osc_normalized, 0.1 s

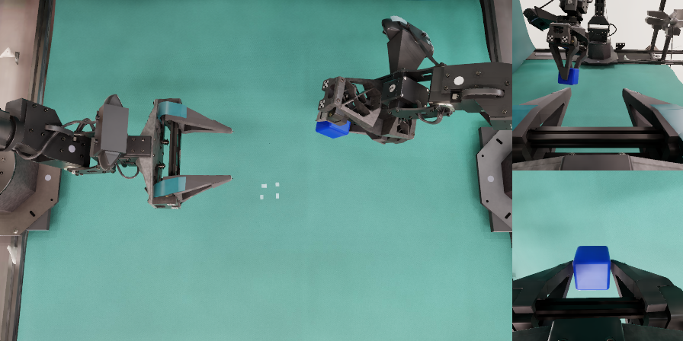R 71 -103 112, 11 48 -87, -18 -85 -49, 39. L 1 66 180, 0 -100 -1, -100 0 1, 62. Camera -164 14 792, 22 1 -97, 1 -100 -1

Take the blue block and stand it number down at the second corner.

[0.027, -0.020, -0.069, -0.139, 0.046, -0.021, 1.00, 0.002, 0.000, 0.000, 0.000, 0.000, 0.000, -1.00]
